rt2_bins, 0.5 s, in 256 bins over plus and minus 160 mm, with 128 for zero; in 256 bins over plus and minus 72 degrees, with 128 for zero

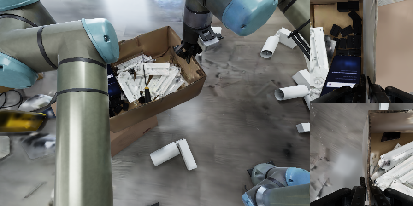R 538 -69 395, -1 0 -100, -8 100 0, 5. L 575 312 400, 1 0 -100, -8 100 0, 5. Camera 215 137 862, 39 -5 -92, -31 -95 -8

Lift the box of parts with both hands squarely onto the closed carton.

0 131 150 125 128 128 131 254 123 151 124 128 128 131 255
